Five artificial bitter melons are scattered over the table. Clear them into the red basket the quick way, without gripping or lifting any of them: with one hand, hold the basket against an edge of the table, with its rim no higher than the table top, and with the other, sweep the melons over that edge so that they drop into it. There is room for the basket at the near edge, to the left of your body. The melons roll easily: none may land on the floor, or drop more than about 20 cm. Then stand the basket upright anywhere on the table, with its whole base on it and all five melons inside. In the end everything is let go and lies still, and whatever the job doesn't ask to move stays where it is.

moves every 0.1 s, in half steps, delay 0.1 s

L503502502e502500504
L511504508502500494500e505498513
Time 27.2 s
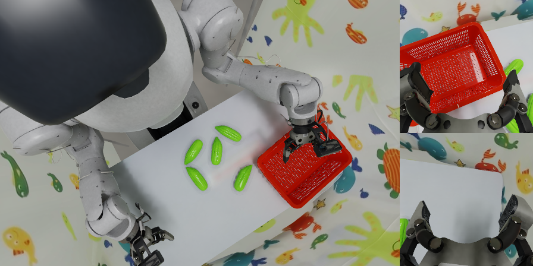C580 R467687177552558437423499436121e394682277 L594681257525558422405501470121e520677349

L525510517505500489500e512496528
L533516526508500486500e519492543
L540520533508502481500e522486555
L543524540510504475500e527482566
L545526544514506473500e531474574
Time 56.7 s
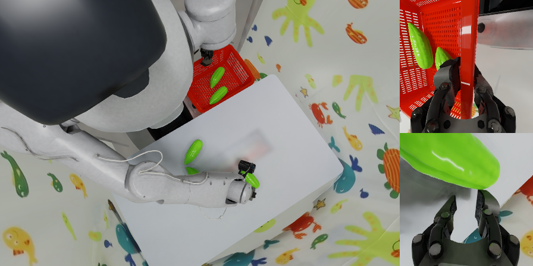C580 R557734225540590484586457473033e463636242 L508752388484578439450547573012e494629409

R525476527495494494500
R507446497
R496432478502500504500
R489438480504500508500
R488460489504500508500e486482471
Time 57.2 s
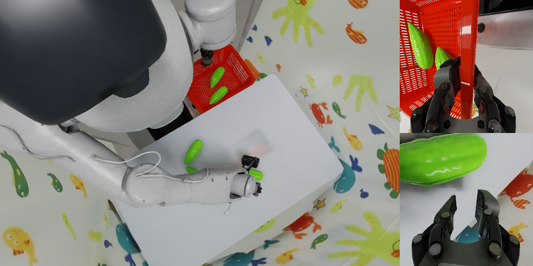C580 R559724228540590485587458476033e463631239 L508752388484578439450547573012e494629409

R488478489e485496477
R486492495505502503500
R485496497
R489492492
R489494492502500501500
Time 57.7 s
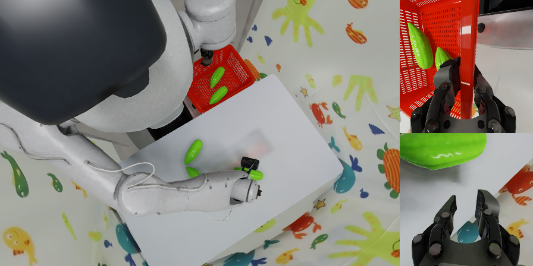C580 R555721226537592487589461475033e461629235 L508752388484578439450547573012e494629409

R489494492502500504500
R493494495
R498496499
hold
hold
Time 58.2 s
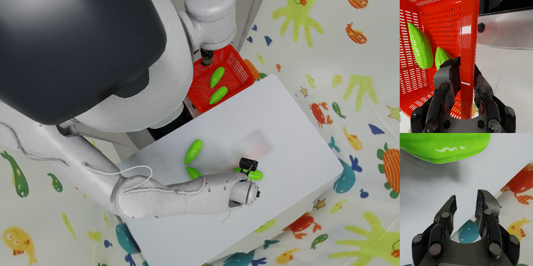C580 R554721226535593487589463475033e461629234 L508752388484578439450547573012e494629409

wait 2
R519518494494500488500
R539540493488498479500
R525564503490498486500
R512572511496498492500
R500556532502496501500
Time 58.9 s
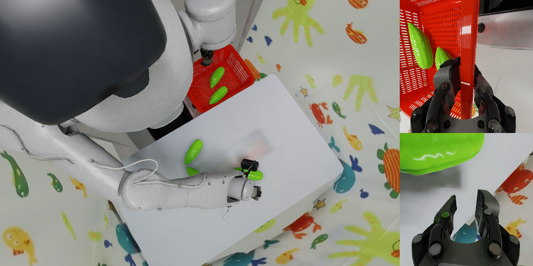C580 R560731224546587482585451478033e462635240 L508752388484578439450547573012e494629409

R494538554504496508500
R497516567506492512500
R496508561508490513500
R498502548507490510500
R500502527504494505500
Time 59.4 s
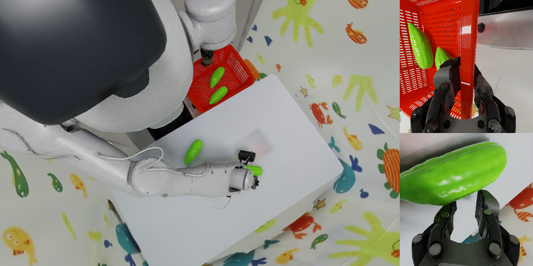C580 R559734237539592490590460481033e465638246 L508752388484578439450547573012e494629409

R501502523502494504506
R498502523501494506506e500510507
R499500526502494504500e498510506
R500502527504496501500
R496504517500496503500
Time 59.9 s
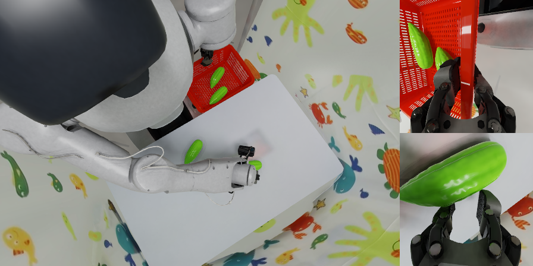C580 R559734242536593492592463485038e465639248 L508752388484578439450547573012e494629409

R497502515500496503500
R497502518500496503500
R499502519502494504500
R500502514
R501500506
